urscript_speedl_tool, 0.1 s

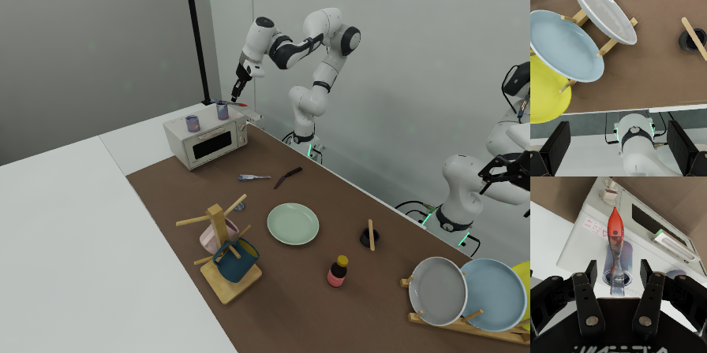R -136 468 1086, -39 90 17, -27 7 -96, 55. L 581 436 393, 0 100 0, -59 0 80, 87. Camera 787, 0 66 75, 100 0 0

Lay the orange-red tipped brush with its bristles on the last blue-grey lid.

speedl(in_tool([0.000, 0.000, 0.000, 0.00, 0.00, 0.00]), a=5) # right
rq_move(95) # right
speedl(in_tool([0.000, 0.000, 0.000, 0.00, 0.00, 0.00]), a=5) # left
rq_move(2) # left
